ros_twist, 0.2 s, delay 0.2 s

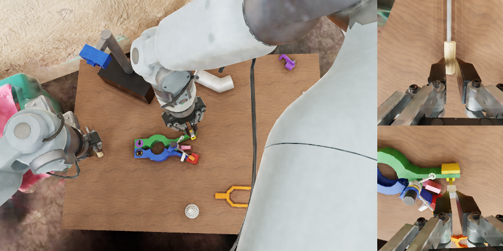R 345 -111 155, -21 -7 -98, 44 -90 -3, 9. L 307 124 127, 10 1 -99, 51 -86 4, 11. Camera 147 -199 967, 26 11 -96, 3 -99 -11

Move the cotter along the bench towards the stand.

right_twist: {linear: {x: 0.000, y: -0.002, z: 0.000}, angular: {x: 0.00, y: 0.00, z: 0.00}}
right_gripper: {position: 0.000}
left_twist: {linear: {x: -0.001, y: -0.002, z: -0.030}, angular: {x: 0.02, y: 0.06, z: 0.11}}
left_gripper: {position: 0.000}
